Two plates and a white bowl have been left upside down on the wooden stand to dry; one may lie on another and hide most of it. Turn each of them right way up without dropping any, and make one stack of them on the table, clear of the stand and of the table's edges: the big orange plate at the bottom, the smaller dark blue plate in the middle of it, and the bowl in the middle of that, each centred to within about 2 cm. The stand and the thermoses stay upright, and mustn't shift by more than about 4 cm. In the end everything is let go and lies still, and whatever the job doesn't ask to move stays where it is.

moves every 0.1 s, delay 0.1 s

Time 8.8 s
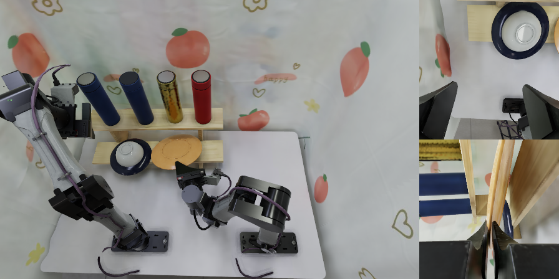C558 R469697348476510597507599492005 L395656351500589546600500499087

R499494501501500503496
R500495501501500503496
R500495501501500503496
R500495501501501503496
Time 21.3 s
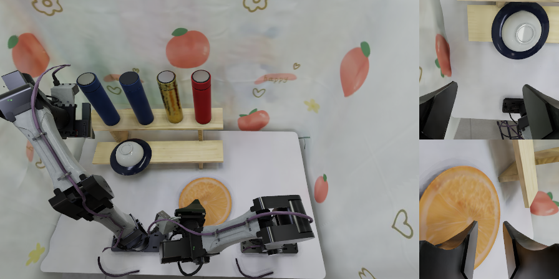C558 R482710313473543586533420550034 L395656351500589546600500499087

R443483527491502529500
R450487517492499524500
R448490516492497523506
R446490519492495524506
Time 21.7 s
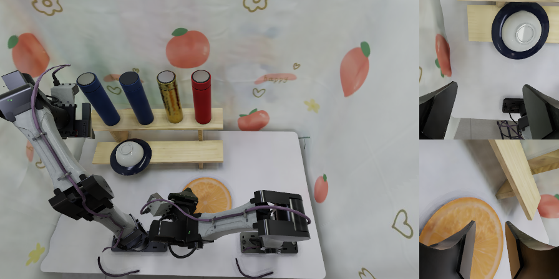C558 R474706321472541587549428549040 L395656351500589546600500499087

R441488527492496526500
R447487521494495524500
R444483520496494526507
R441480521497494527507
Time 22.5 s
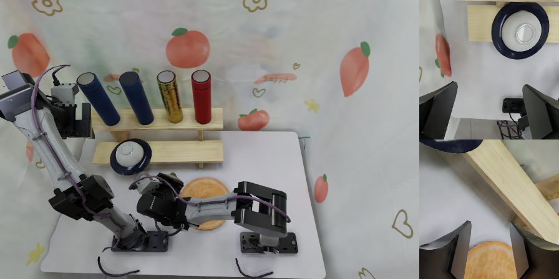C558 R457703335467537587568445549052 L395656351500589546600500499087

R439471525501495531500
R437469525502495533507
R436466523502496535507
R441466519502495533500
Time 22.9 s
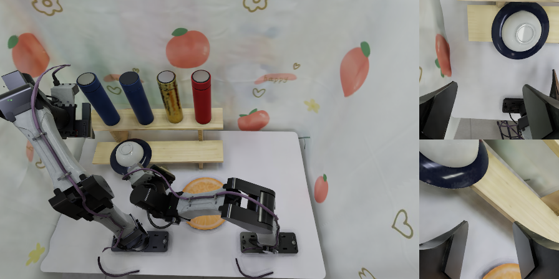C558 R448701341464531588575454547059 L395656351500589546600500499087

R440466521502496535505
R442468521502496535505
R445470521502496534500
R452474521502495531500
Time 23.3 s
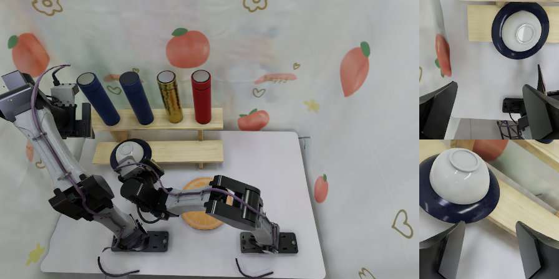C558 R434697346462522590585470544067 L395656351500589546600500499087

R458475520502494528500
R461476520503494526500
R464477517503493523500
R466478514503492522500
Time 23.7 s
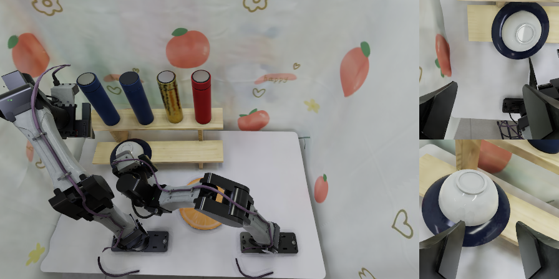C558 R428697351462516591589480541067 L395656351500589546600500499087

R468477512502492521500
R470477512502492520500
R470477512503492519500
R471479511503492519500
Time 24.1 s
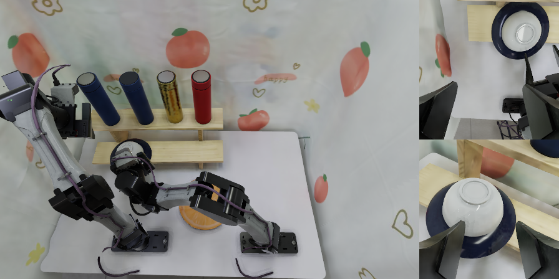C558 R425697354462514591590484540067 L395656351500589546600500499087

R472480510503492518500
R474480508503492517500
R476478507503492517500
R477477506503492516500
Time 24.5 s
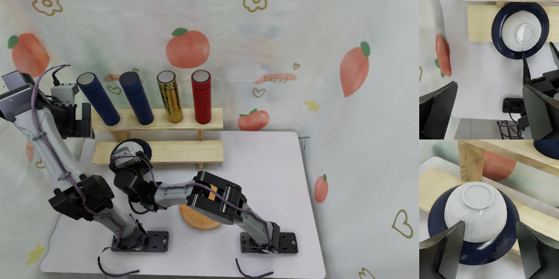C558 R424698355462513592591486540067 L395656351500589546600500499087

R478477506503492516500
R478478506503492516500
R478478506502492516500
R480480504502492514500
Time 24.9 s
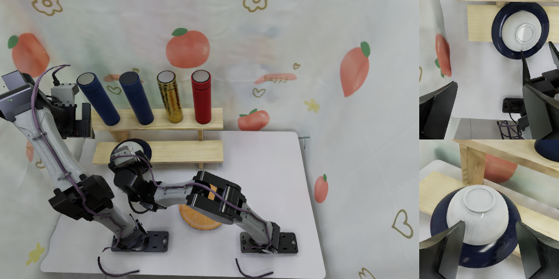C558 R422697356461512591591489540067 L395656351500589546600500499087

R484482501502493512500
R487486498502494509500
R490489498502496507500
R494492499502498505500
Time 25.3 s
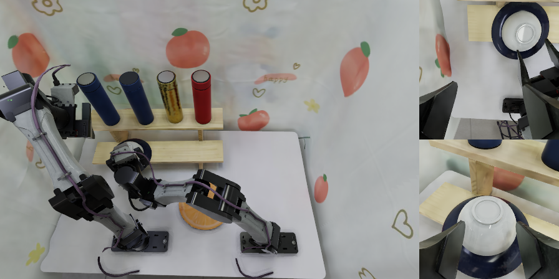C558 R419694357456508589589496545067 L395656351500589546600500499087

R497495499501499503500
R500497500
hold
hold
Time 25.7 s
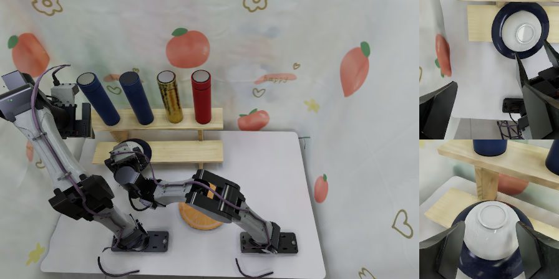C558 R417692357454505589589499546067 L395656351500589546600500499087

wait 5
R499502508
R497504515
R496505515
R495509515500500498492
R493511511500500497492
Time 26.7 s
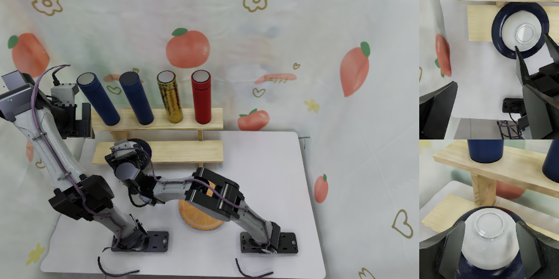C558 R417691361455504589589500545066 L395656351500589546600500499087

R492511509500499497494
R493510509499499497500
R495511508499499497500
R495513507499499496500
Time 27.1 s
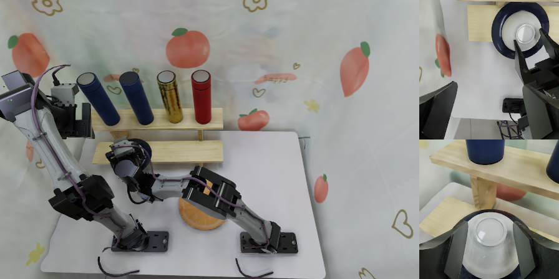C558 R415692364455503589589501545059 L395656351500589546600500499087

R496515505499499496500
R497516503499499496500
R498515502499499496500
R498511501499499497500
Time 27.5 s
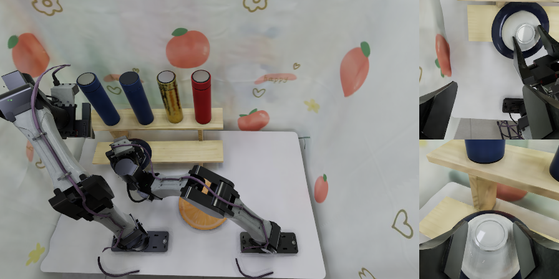C558 R415694365455504589589500545059 L395656351500589546600500499087

R498509501500499497500
R499508501
R499508501
R499508501
R499508501
R499507501
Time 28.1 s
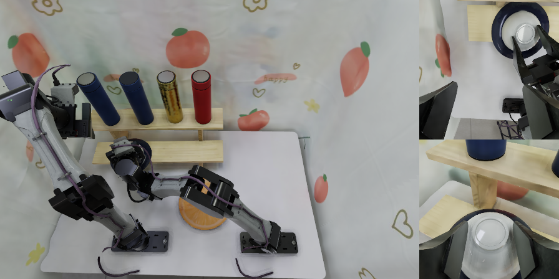C558 R414695365455504589589500545059 L395656351500589546600500499087

R499504501
R499504500
R499503500
R500503500
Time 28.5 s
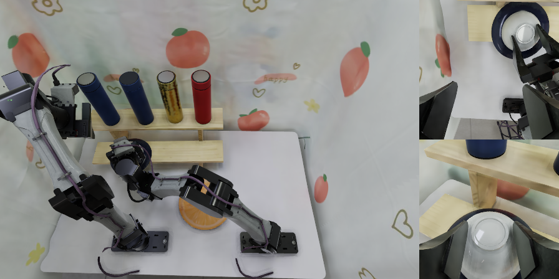C558 R414696365455504589589499545059 L395656351500589546600500499087

R500503499
R500503499
R500503499
R500503499
R500503500
R500503500
R500503499
R500503499499500499491
R500504500499500499491
R500504500499500499473
R501506499499500498478
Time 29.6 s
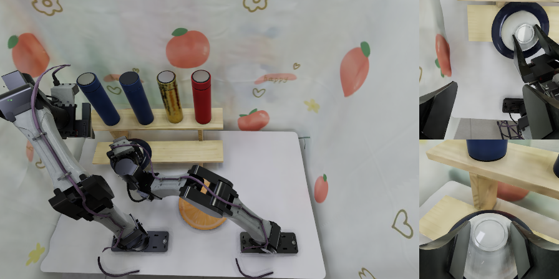C558 R414695366454503589589499546048 L395656351500589546600500499087

R501509499498500498486
R501509497
R501508497
R501509498
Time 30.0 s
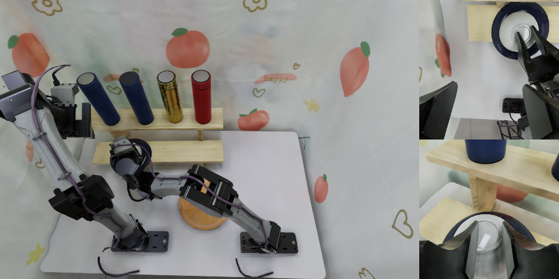C558 R414695366455503589589500545031 L395656351500589546600500499087

R501508499
R502508499
R501507499
R501507499
R501507499
R501507499
R501507499
R501507499
R502507499
R502507499
R502507499
R502507499
R502507499
R501502500499500498519
R501497500499500498519
R500498501499501498532
R499497501500501497521
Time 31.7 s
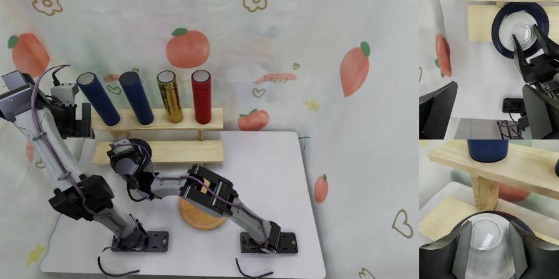C558 R414695366454504589589501546053 L395656351500589546600500499087

R497499501500501497530
R496501502501501498518
R496503502502501498511
R498501502
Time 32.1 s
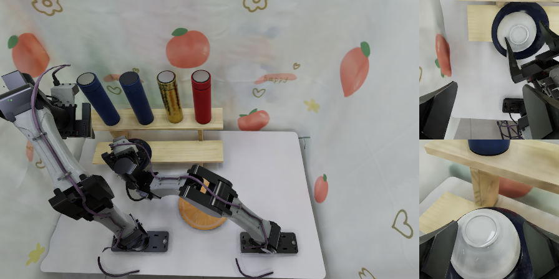C558 R413697366454507588589500547086 L395656351500589546600500499087

R500499502503502499500
R501501502503502499500
R501504502503502499500
R501506502503502498500
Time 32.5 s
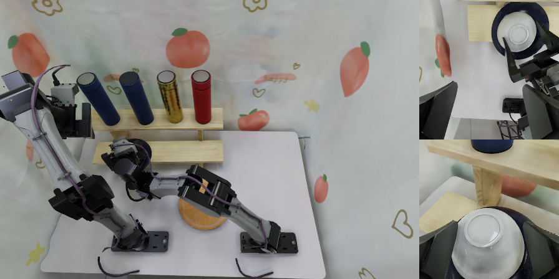C558 R412698366453507588588501547087 L395656351500589546600500499087

R502505502503502498500
R503504502503503497500
R504503502503503496500
R504503502503503496500
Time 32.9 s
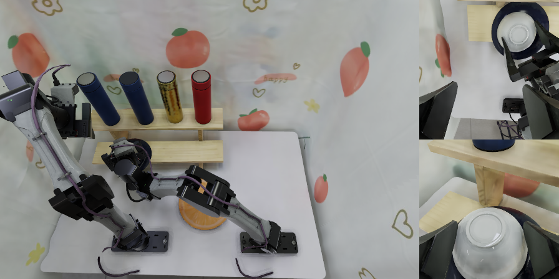C558 R411699365452506588588503548087 L395656351500589546600500499087

R504503502503503496500
R504503503503503496500
R505502503502503496500
R505501503502503497500
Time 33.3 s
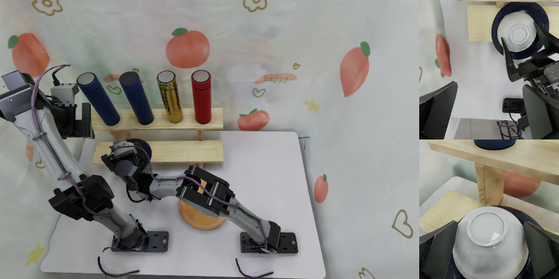C558 R411700365452505588588502548087 L395656351500589546600500499087

R505500503501503497500
R505500503501503498500
R504500503
R502499502
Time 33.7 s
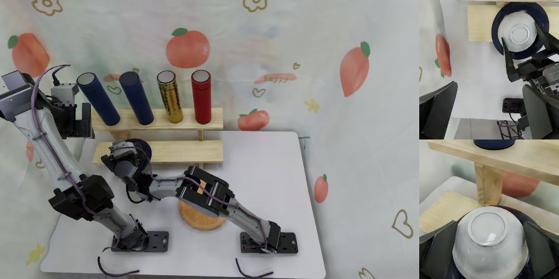C558 R412700365453505588588500547087 L395656351500589546600500499087

hold
hold
hold
R500500501
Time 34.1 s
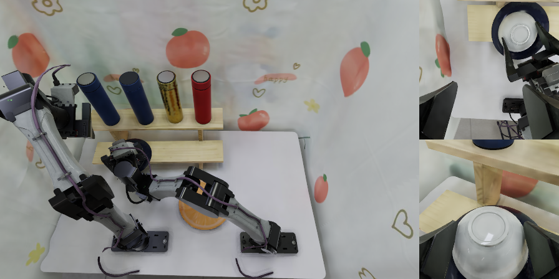C558 R412700365454505589589499546087 L395656351500589546600500499087

R500501501
R500501501500500500488
R500501501500500500488
R500501501500500500488
hold
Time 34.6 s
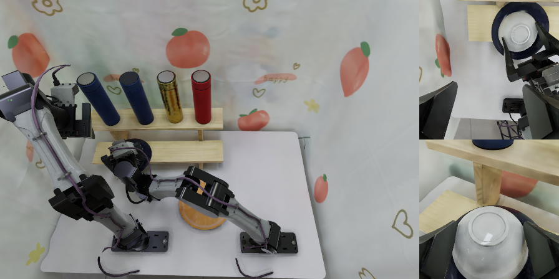C558 R412700365454504589589499546087 L395656351500589546600500499087

hold
R500498500
R500495500
R500489500
R500484500
R500484500
R500484500
R500485500
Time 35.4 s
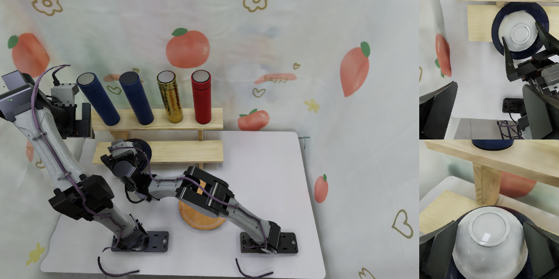C558 R412699365455505589589498545086 L395656351500589546600500499087

R500485500
R500485499
R500485499
R500485499
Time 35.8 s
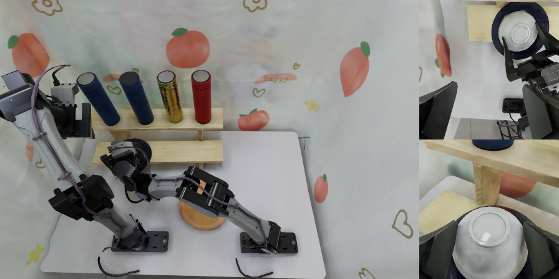C558 R412699365455506589589497545086 L395656351500589546600500499087

R501486499
R500486499
R499487500500499503490
R499489500501499504490
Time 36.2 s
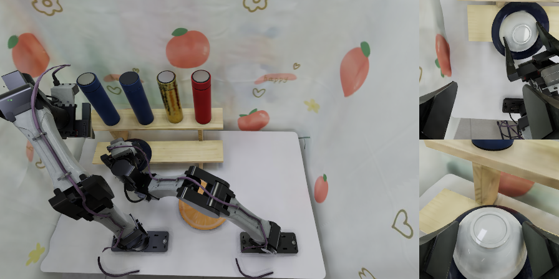C558 R412699365455507589589496545083 L395656351500589546600500499087

R498490500501499504490
R498490500501499505490
R498490500501499505490
R498490500501499505490
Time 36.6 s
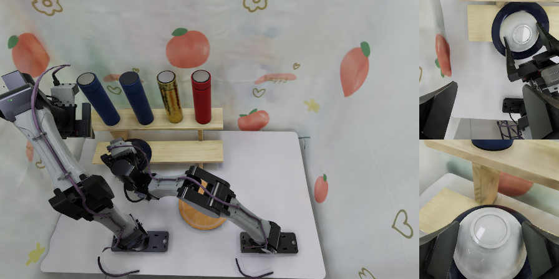C558 R412699365455508589589495545082 L395656351500589546600500499087

R498491500501499504504
R498492500501499504500
R498492500501499504500
R498493500501499504500
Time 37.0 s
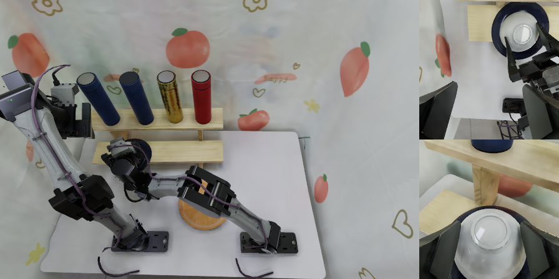C558 R412698365455507589589496545077 L395656351500589546600500499087

R498495500501500503500
R498495500
R500500500500500500500
R500500500
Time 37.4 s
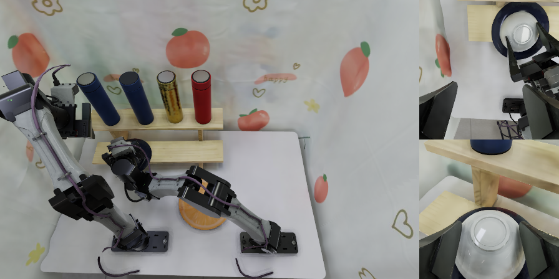C558 R413698365455507589589496545076 L395656351500589546600500499087

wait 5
R512494494497502503500
R526488490495504506500
R532485488494504508500
R537488493492507511500
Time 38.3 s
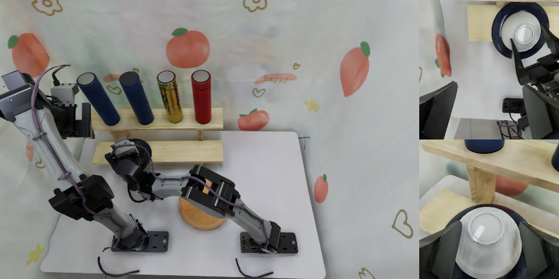C558 R417696364455508589589500545076 L395656351500589546600500499087

R540496497491509513500
R538504501491509512500
R541508503490510513500 L501506502500506499500
R542507503490511515500 L502513503500513499500
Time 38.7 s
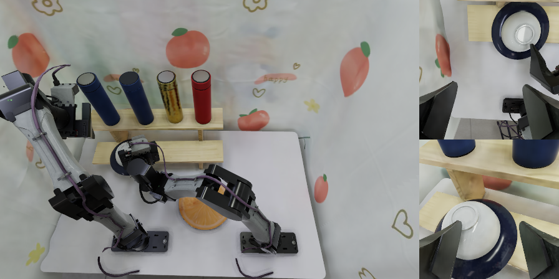C558 R429693362459510591591513539076 L395656351500589546600500499087

R538505502491510514500 L503516505500516498500
R539503502492511515505 L503517507501518498494
R541505502492511515500 L502516509503520498494
R541508501492510514500 L501517509503519498500
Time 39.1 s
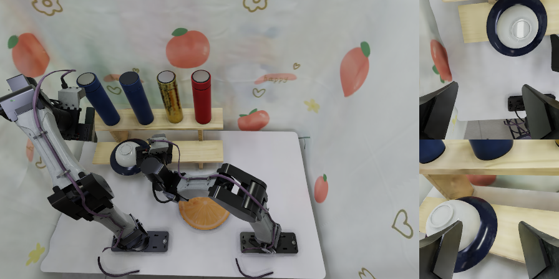C558 R442694363465514593591528530073 L396660351508590544599498485084

R542506502493511515504 L501519509503520498500
R542505502493511515500 L502521510503520497500
R541504501493511515500 L502522510503520497500
R542504501493511515504 L502523510504520496493
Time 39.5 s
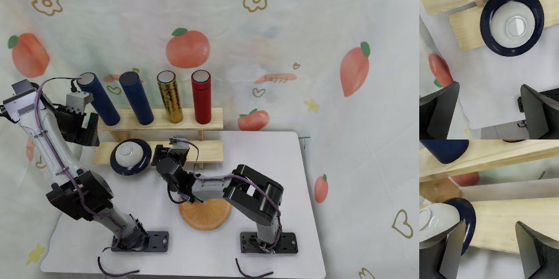C558 R456695363472517594589542519066 L397665352518589542595497468082

R544505501493510515500 L502522510504520496493
R545509500492510513500 L502522509504520496500
R544511499492509513504 L503522509504520497500
R542513497491508513500 L504522508504520497500
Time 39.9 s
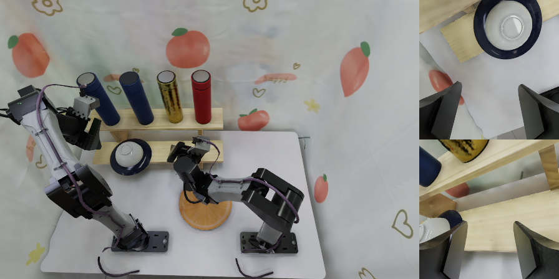C558 R471694364480518596582557507059 L398671354527588540587495451076

R541515495491507512500 L504522507504520496500
R541516495490507512490 L504521507504520496493
R541517495490507512493 L504522506503521496493
R540518494490507511500 L504522505503520496500
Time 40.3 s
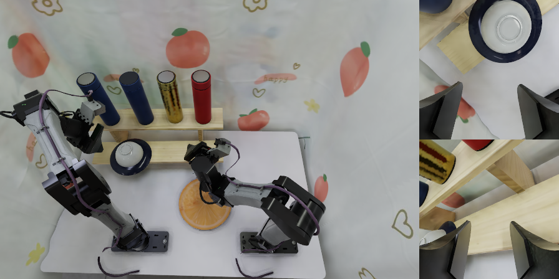C558 R486694363485521597572569496049 L398677356535586536576496435071

R540520494490507511496 L506522504503520496500
R540520493490507511500 L508522502502520495500
R539520494490507511500 L508520502502520495500
R539520493490507511494 L510522502502521495500
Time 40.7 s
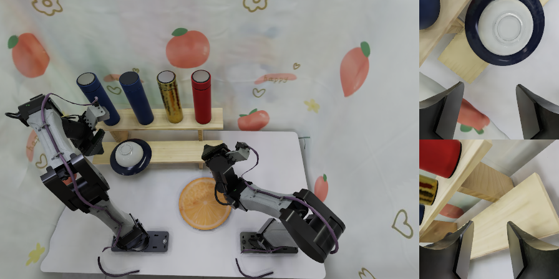C558 R499696363491525596562577486044 L398682357540586532565498424069

R536520492491507511495 L512523500501520494500
R532521492491506510500 L513523498501519493500
R521520493492503507500 L512517498500514493500
R516518494492502506500 L514519497500512493500
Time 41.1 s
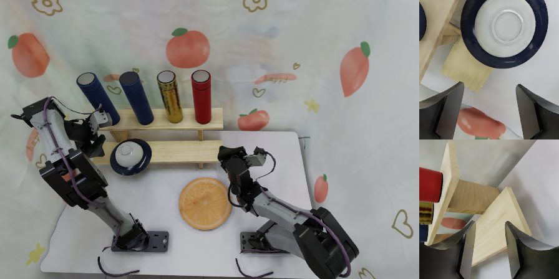C558 R514698362497528596548585477039 L397688359546584527548501412069

R514517494493502505500 L515520497499510493500
R514516494493503505500 L515521497499509493500
R513516494493503504500 L513519501500508495500
R510516495494502503500 L512517502500507495500
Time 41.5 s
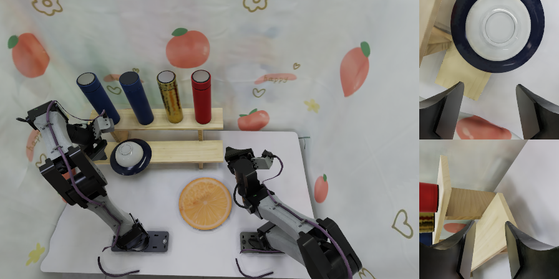C558 R519699361499530595542587473039 L399692358550583523542500409069

R509516495494502502500 L512516502500506495500
R508515495494501501500 L511515502500506495500
R508513496494501502500 L511514501500505495500
R509513496495501502500 L512514501499505494500
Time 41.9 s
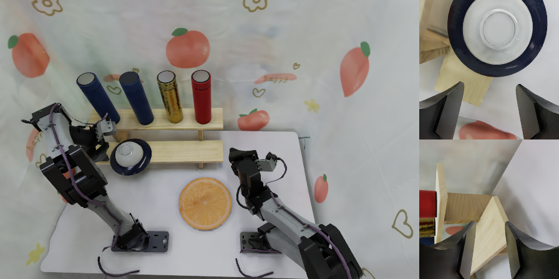C558 R523700361500531595537588471039 L400696359551583521537502407069

R506514496494501501500 L512512500499505494500
R502515496494500500500 L511510499499504494500
R500513497495500499500 L511508499498503495500
R500512497495500499500 L511506498498502495500
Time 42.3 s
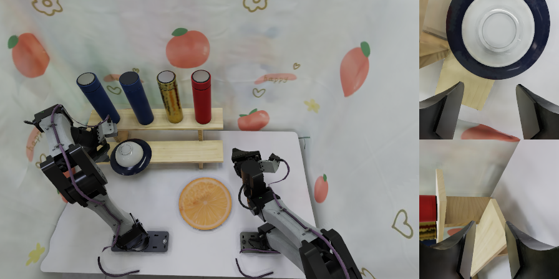C558 R525700360501532595534589470039 L400698359552583521534502406069

R500512497495500499500 L511506498498502495500
R500512497495500499500 L511506498498501495500
R500510498496499499500 L509505498498501495500
R500508499497499499500 L506503498498501496500
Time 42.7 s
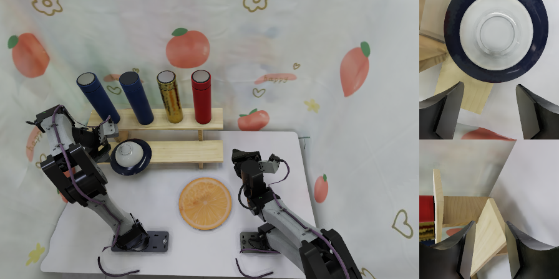C558 R525701360501534594534588468039 L401699359554582520533501406069

R500506499 L504500498
R500505499 L503499497
R501502500 L503497497
L502497497
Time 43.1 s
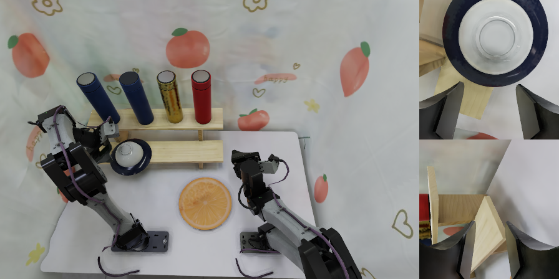C558 R525703360500536593535588466039 L402700360556581519532501405069

L502497497
L501498498
L500498499
hold
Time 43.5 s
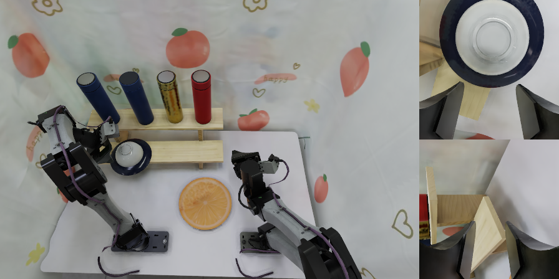C558 R525703360500536593535587466039 L403700359557580518532499405069

L499498501
L499498501
L499499502
hold
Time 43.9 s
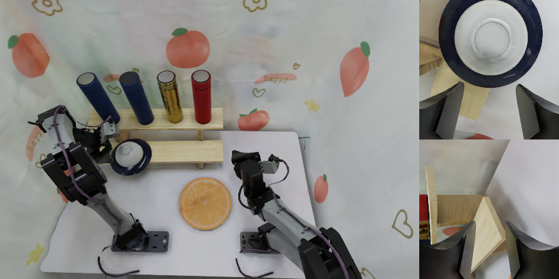C558 R525703360501536593535587466039 L403700359557580518532498405069

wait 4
L503508501
L507516502
L510519503
L510519505
L510512507503498502500
